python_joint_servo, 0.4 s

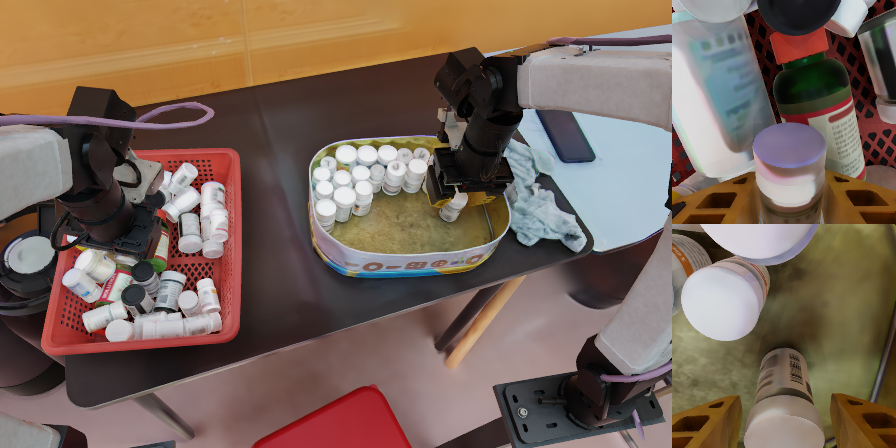R joints 15 107 71 -55 0 18, 313 -226 50, -2 -1 -100, -5 -100 1, 45. L joints -13 92 55 -45 -3 6, 289 253 61, 15 2 -99, -32 -95 -7, 29. Camera -59 78 640, 50 -16 -85, -17 -98 8
right.servo_j([0.259, 1.861, 1.236, -0.968, -0.003, 0.311])
right.gripper.move(0.045)
left.servo_j([-0.219, 1.600, 0.960, -0.785, -0.049, 0.110])
left.gripper.move(0.029)

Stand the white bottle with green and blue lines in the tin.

right.servo_j([0.258, 1.822, 1.315, -1.081, -0.006, 0.310])
right.gripper.move(0.046)
left.gripper.move(0.014)
